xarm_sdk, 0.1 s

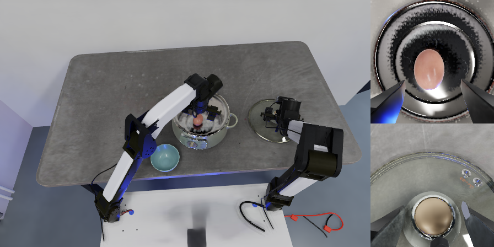R 367 -412 51, 66 -22 -72, -31 -95 1, 64. L 345 -54 118, 19 -4 -98, -38 -93 -3, 62. Camera -163 18 908, 52 -1 -86, -6 -100 -2
right.set_servo_cartesian([366.7, -412.5, 51.2, 179.3, -44.0, -17.8])
right.set_gripper_position(616)
left.set_servo_cartesian([344.5, -53.7, 118.4, -178.0, -10.7, -22.4])
left.set_gripper_position(597)

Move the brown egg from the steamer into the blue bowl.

right.set_servo_cartesian([365.7, -410.0, 49.3, 179.8, -43.7, -18.1])
right.set_gripper_position(621)
left.set_servo_cartesian([345.6, -51.2, 111.5, -176.7, -10.2, -23.0])
left.set_gripper_position(585)
